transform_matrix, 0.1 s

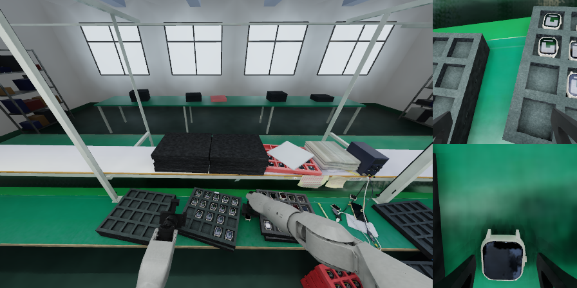R 671 -163 21, 7 0 -100, -16 -99 -2, 56. L 589 292 191, 76 10 -64, 0 -99 -16, 89. Base. Camera 151 58 955, 84 0 -55, 0 -100 0
right matrix: 0.985 -0.158 0.069 0.671 -0.159 -0.987 0.005 -0.163 0.067 -0.016 -0.998 0.021; gripper: 0.056
left matrix: 0.645 -0.003 0.765 0.589 -0.126 -0.987 0.103 0.292 0.754 -0.163 -0.636 0.191; gripper: 0.089
base: 0.000 0.000 0.000

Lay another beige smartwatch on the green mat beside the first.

right matrix: 0.986 -0.155 0.069 0.671 -0.155 -0.988 0.004 -0.163 0.068 -0.014 -0.998 0.021; gripper: 0.057
left matrix: 0.644 -0.002 0.765 0.588 -0.126 -0.987 0.103 0.292 0.754 -0.163 -0.636 0.190
